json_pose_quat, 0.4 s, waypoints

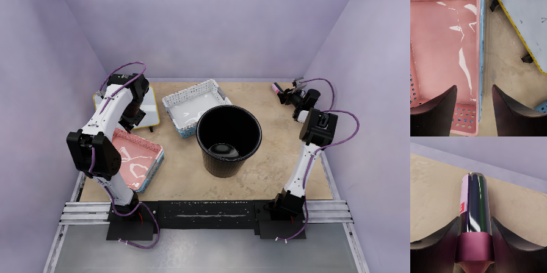R 629 -437 35, 92 36 -14, 36 -93 4, 41. L 314 314 173, 2 51 -86, 89 -40 -21, 48. Camera -110 10 857, 48 -1 -87, 0 -100 0
{"right": {"position": [0.629, -0.437, 0.035], "rotation": [0.108, -0.739, -0.152, -0.648], "gripper": 0.041}, "left": {"position": [0.314, 0.314, 0.173], "rotation": [0.218, -0.824, -0.502, -0.147], "gripper": 0.048}}

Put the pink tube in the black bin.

{"right": {"position": [0.629, -0.437, 0.060], "rotation": [0.116, -0.745, -0.150, -0.639], "gripper": 0.000}, "left": {"position": [0.314, 0.315, 0.173], "rotation": [0.216, -0.826, -0.499, -0.147], "gripper": 0.047}}
